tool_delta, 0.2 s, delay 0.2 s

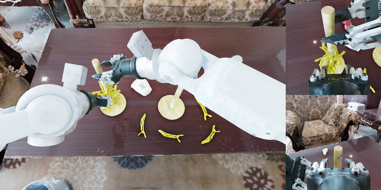R -152 416 302, -81 51 29, 34 0 94, 49. L -143 507 242, 9 86 50, 99 0 -17, 49. Camera 707, 1 89 45, 100 -1 0

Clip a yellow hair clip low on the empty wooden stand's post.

R440507455500499500501 L500500500500500500501
